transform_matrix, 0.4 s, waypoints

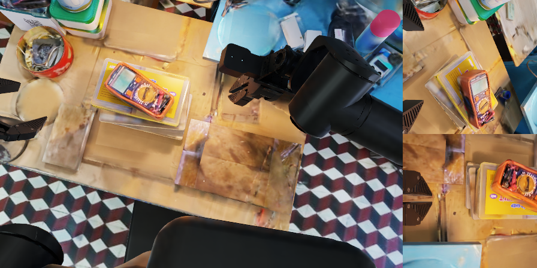R 399 -7 187, 2 35 -94, 100 -4 0, 9. L 291 452 234, 49 -42 -76, -65 -76 0, 101. Camera 153 40 921, 18 3 -98, 16 -99 0
right matrix: 0.040 0.999 0.016 0.399 0.935 -0.043 0.352 -0.007 0.352 0.001 -0.936 0.187; gripper: 0.009
left matrix: 0.579 -0.650 0.493 0.291 -0.494 -0.760 -0.421 0.452 0.649 0.000 -0.761 0.234; gripper: 0.101

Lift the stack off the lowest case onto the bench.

right matrix: 0.037 0.999 0.016 0.400 0.936 -0.040 0.351 0.011 0.351 0.002 -0.936 0.180; gripper: 0.008
left matrix: 0.545 -0.746 0.382 0.306 -0.608 -0.666 -0.432 0.448 0.577 0.003 -0.817 0.216; gripper: 0.096
